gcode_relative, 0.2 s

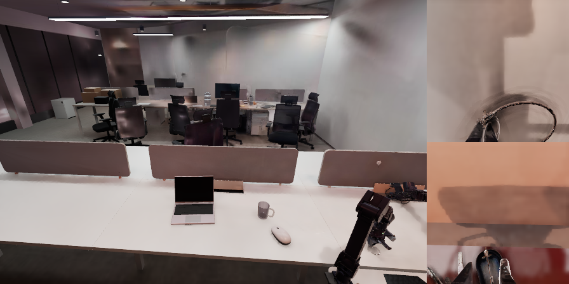R 694 -409 -15, 73 3 -68, 3 -100 -2, 20. L 200 52 13, 1 2 -100, -99 -16 -1, 2. Camera -681 869 976, 92 7 -38, 8 -100 0

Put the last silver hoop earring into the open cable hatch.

T1 G91 G1 X-2.9 Y-0.2 Z4.9 A0.0 B-0.4 C0.0 S20.0
T2 G91 G1 X0.0 Y0.3 Z5.2 A-0.1 B-0.2 C0.0 S0.0
